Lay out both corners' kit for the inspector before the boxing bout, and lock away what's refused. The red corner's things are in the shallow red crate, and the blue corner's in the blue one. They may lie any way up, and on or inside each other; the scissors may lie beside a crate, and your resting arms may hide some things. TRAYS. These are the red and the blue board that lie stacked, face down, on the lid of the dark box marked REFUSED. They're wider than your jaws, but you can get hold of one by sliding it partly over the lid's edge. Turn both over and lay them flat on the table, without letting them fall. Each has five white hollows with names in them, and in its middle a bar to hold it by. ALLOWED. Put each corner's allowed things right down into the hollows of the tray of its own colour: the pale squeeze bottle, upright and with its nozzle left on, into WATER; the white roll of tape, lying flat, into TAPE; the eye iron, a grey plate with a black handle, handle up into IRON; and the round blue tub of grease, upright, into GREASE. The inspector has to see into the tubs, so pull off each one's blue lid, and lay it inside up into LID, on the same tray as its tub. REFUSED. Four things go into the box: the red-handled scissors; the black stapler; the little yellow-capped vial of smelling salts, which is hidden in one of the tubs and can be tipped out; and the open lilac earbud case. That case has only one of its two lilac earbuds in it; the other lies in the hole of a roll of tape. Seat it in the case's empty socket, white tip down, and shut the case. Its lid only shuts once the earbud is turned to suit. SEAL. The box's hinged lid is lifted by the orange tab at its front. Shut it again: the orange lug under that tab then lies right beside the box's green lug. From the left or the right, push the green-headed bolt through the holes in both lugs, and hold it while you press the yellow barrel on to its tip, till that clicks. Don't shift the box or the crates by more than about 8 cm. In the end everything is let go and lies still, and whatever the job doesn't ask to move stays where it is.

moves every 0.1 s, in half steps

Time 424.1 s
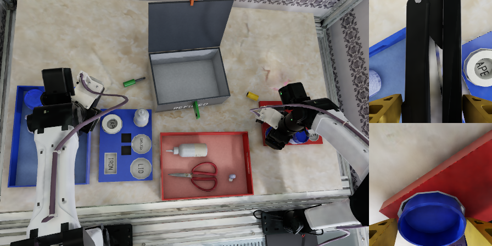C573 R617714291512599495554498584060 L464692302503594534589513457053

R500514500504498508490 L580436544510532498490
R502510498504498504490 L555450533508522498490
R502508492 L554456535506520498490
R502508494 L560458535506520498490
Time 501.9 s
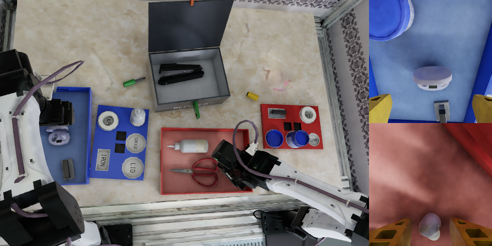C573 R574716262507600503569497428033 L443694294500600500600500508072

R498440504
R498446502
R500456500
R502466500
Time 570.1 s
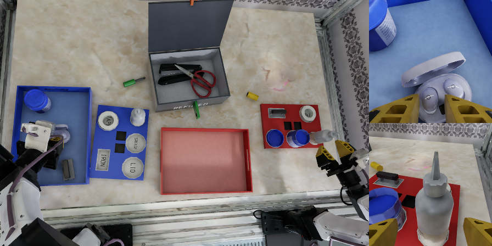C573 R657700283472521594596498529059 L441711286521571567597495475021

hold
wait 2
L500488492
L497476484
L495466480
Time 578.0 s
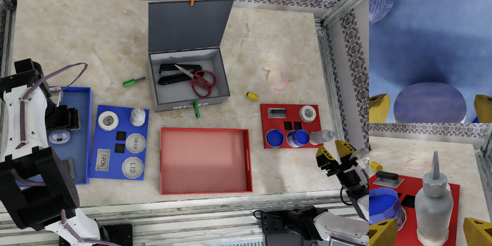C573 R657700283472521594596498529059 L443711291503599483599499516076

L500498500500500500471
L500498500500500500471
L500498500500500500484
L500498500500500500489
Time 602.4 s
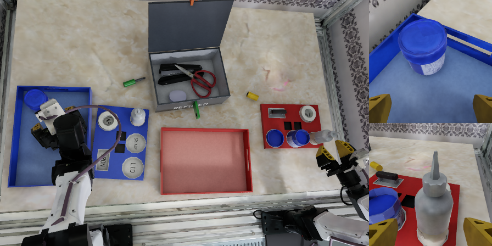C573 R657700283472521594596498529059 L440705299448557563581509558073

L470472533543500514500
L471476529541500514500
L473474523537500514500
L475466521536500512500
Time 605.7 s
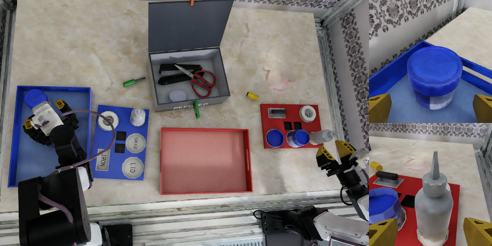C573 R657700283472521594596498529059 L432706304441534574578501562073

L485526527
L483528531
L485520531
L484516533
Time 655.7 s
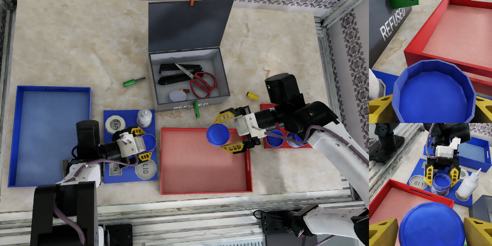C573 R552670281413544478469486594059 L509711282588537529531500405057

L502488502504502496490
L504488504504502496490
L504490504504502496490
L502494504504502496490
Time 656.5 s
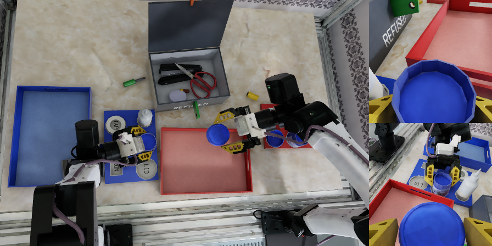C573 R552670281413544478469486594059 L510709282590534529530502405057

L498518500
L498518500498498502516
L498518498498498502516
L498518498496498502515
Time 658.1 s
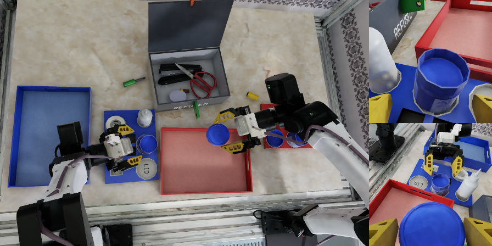C573 R552670281413544478469486594059 L501706280588537530532501405072

L504476494500504496500
L502476498
L502476500
L502478502
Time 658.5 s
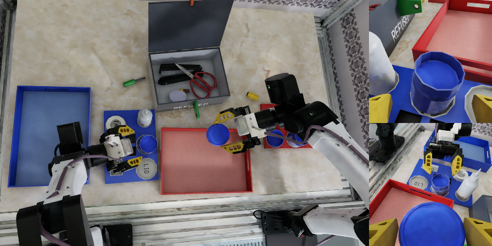C573 R552670281413544478469486594059 L501704280589536529531501405072

L502484500
L502494498
hold
hold
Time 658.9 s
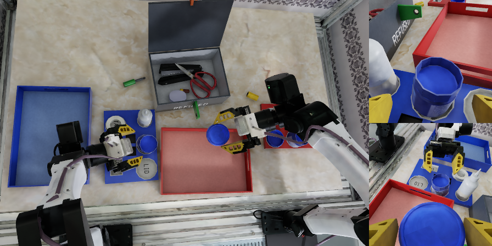C573 R552670281413544478469486594059 L502702280589535529531501405072

hold
L504504498495494512508
L508504498489490524508
L508510496484482533500
L506524496480478541500
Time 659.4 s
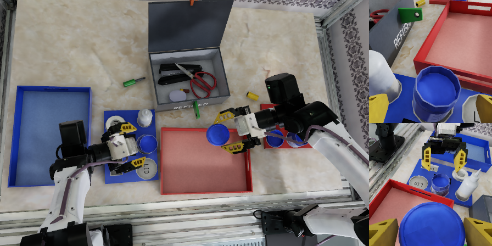C573 R552670281413544478469486594059 L503699280587540531532503405079

L500538496474472543500
L494540502474468545500
L490540502472466547500
L488540499472464547500
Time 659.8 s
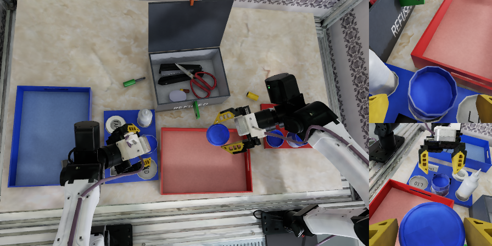C573 R552670281413544478469486594059 L506700279576556534539503408079

L484538499476470537500
L480530507485476525500
L485530519493480518500
L497530524499486514500
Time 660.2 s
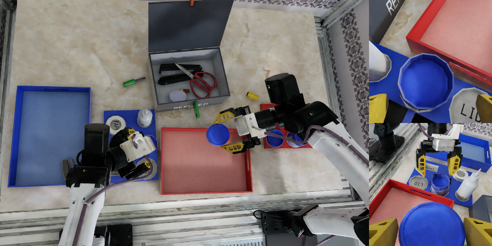C573 R552670281413544478469486594059 L506703277565568532546498411079

L501528524502490510500
L503530530504490510500
L501532530506490508500
L505530530506492508500
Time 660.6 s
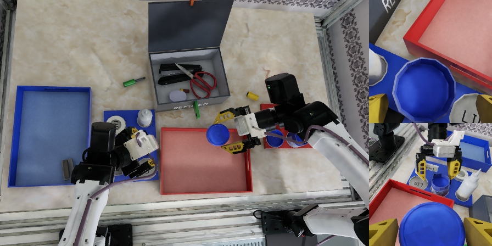C573 R552670281413544478469486594059 L508706278564570532547497412079

L501528528506492508500
L501530524506492508500
L501528524506492508500
L501528524508492508500
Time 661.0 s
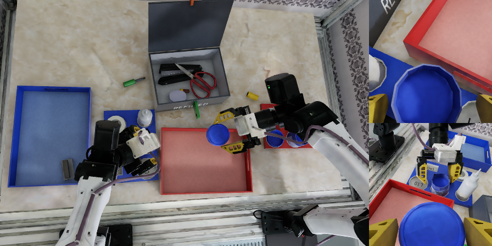C573 R552670281413544478469486594059 L510707279564570532547497412079

L501530522506492508500
L497528520506492508500
L495524518506492508500
L493522518506492506500
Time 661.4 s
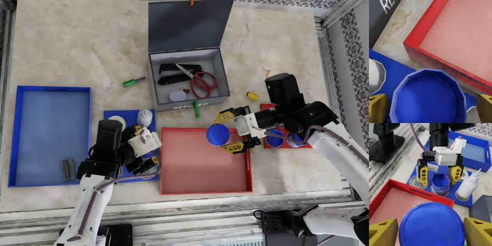C573 R552670281413544478469486594059 L510708280564570532547497412079

L493522516506492506500
L493522514506492508500
L493522512504492508500
L493516514504494506500
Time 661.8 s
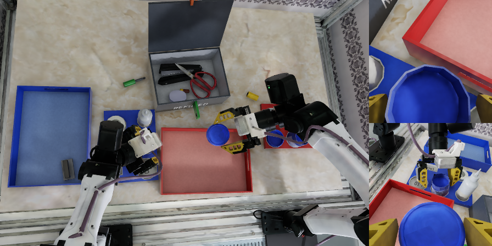C573 R552670281413544478469486594059 L510710280562571533549498413079

L495506516506496504500
L497500514506498502500
L500496508
hold
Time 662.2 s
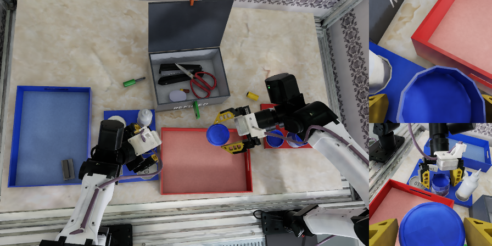C573 R552670281413544478469486594059 L509711282560571536550501414079

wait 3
L502500496
L502500494
L500500494
L500500496
L500498496500500500460
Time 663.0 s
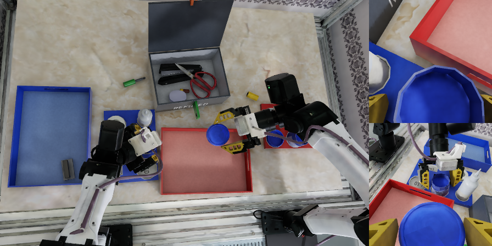C573 R552670281413544478469486594059 L510711282561571535550501413070

L500498498500500498460
L500498498500500498460
L500498498500500498460
L500498498500500500460
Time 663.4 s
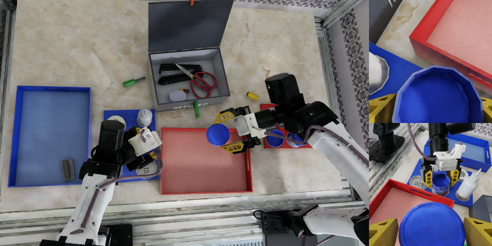C573 R552670281413544478469486594059 L510711282561571535550501413060

L500498498500500500460
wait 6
L498500500494500498490
L498502502488498497490
L498502502482498497490
L502504502476500497490
L502506504476500493490
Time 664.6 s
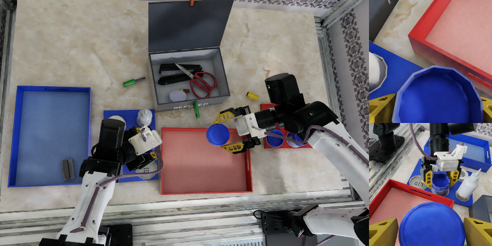C573 R552670281413544478469486594059 L510711282560573532550497413060

L502506504480500491490
L500506500482500489490
L500508500482500489490
L500512500485500487490
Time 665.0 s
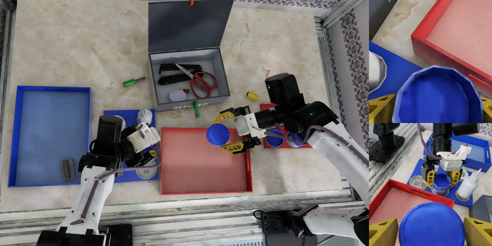C573 R552670281413544478469486594059 L510711282563572529550491414060

L500514498487502487490
L500514498488502489490
L500514496490502494490
L500514496490502496490
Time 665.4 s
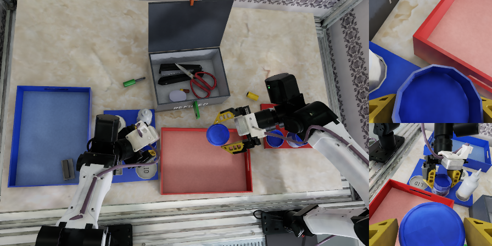C573 R552670281413544478469486594059 L510711282566570528550487414060

L500514496490502498490
L500514496490502498490
L500514496492502500490
L500514494492502500490
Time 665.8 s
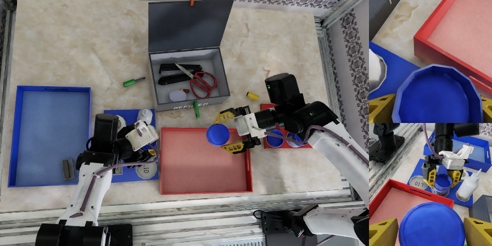C573 R552670281413544478469486594059 L510711283567569528550486414060

L500514494492502500490
L498514494492502502490
L498514494494500502490
L498514494494500502490
L496514494494500504490
L496514494494500504490
L498510494496496502490
L500506496498494502490
L500502496498490502490
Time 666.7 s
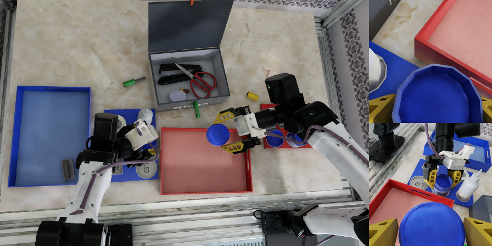C573 R552670281413544478469486594059 L510711283568568527549485414060

L502500498500486500490
L502500498500482500490
L500502498500478500490
L498502498500478500490
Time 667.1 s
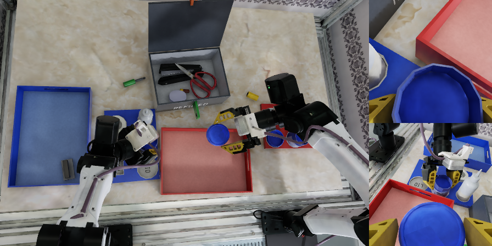C573 R552670281413544478469486594059 L510711283567568531554484418060

L498500498502478500490
L496500502502480498490
L494502502500480496490
L492504502498482496490
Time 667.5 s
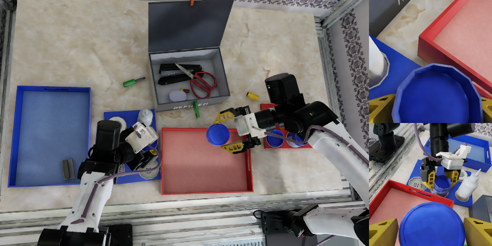C573 R552670281413544478469486594059 L511712283567566535558484420060

L492506502496482496490
L492506500496484496490
L492506500494484498490
L492506500494486500490
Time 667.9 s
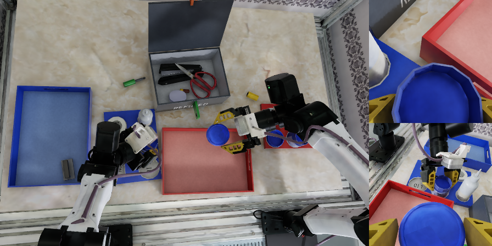C573 R552670281413544478469486594059 L511712283567564537560484421060

L492506498494488500490
L490506498494488500490
L490506498494488502490
L492506498494490502490
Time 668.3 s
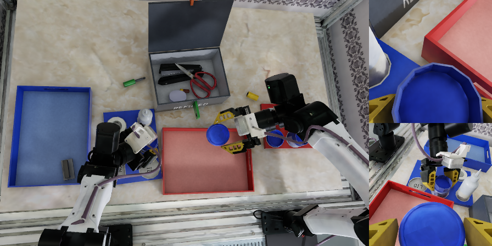C573 R552670281413544478469486594059 L510711283567563539561483423060

L494506496494494502490
L494506496496496502490
L496506496
L496506496
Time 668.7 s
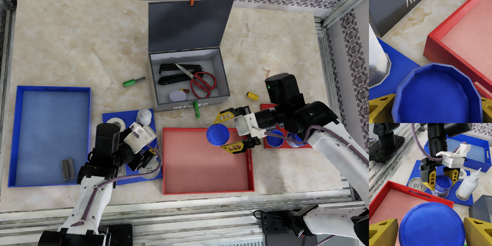C573 R552670281413544478469486594059 L510711283566564540563482424060

L496506496
L496504498
L498504498
L498504498
L498504498
L498504498
L498504498
L498504498
L498504498
L498504498
L500506496502500502490
L500506496504502502490
L500506496506502502490
L502508496508502502490
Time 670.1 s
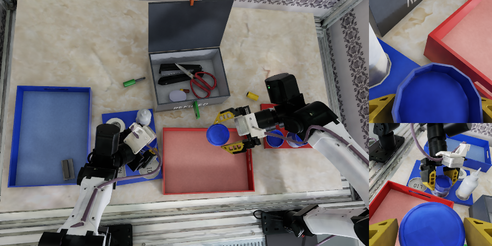C573 R552670281413544478469486594059 L510711283566563541563482425060

L502508496510502504490
L502508494512502505490
L502508496510504504490
L502508496508504504490
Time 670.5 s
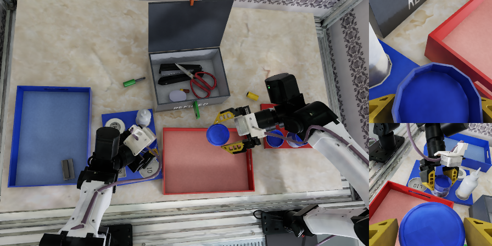C573 R552670281413544478469486594059 L510711283566562543564484425060

L502508496506506506490
L502508496506506506490
L502508496506506506490
L502508496506506506490
L502508496506506506490
L502508496506506506490
L502508496506506506490
L502508496506506506490
L502508496506506506490
L502508496506506506490
L502508496506506506490
L500504498502502502490
L498500502500500500490
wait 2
L500502500500500500520
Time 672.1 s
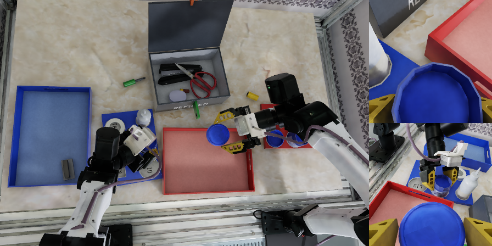C573 R552670281413544478469486594059 L510711283566562544564484425060

L500502500500500500520
L500500500500500500518
L504496502
L504496502
L504496502
L504496502
L504496502
L502488502
L502480502
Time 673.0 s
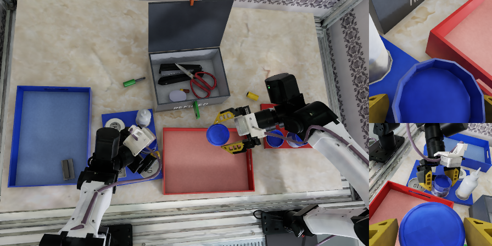C573 R552670281413544478469486594059 L510712282565563544566483426078

L504464502
L504448502
L502428502506504498500
L500410506510506496500
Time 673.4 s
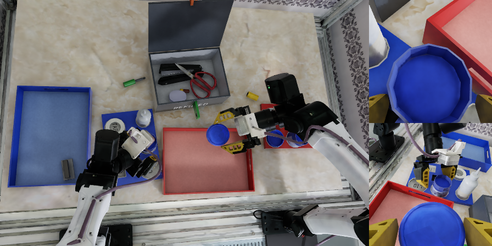C573 R552670281413544478469486594059 L508711279562567541568481429078

L494402510516506495500
L490408506518508495500
L498430504516510493500
L510442506516514493500
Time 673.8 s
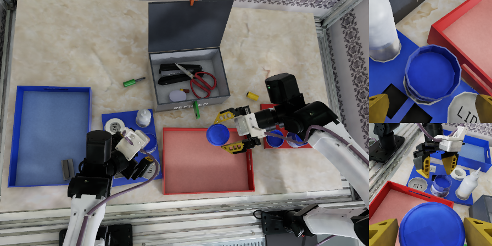C573 R552670281413544478469486594059 L504705277559569542570481431078

L517446515518514491500
L519442523523514489500
L521438529525514489500
L521436531527514489500
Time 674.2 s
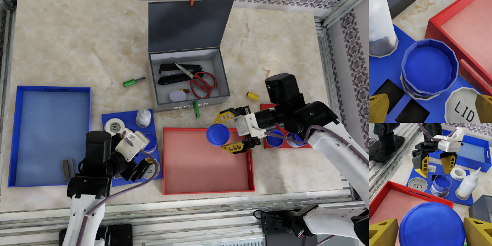C573 R552670281413544478469486594059 L504704277560569541569481431078

L519442527525512489500
L515460515516510491500
L510478508510506494500
L506488508506504496500
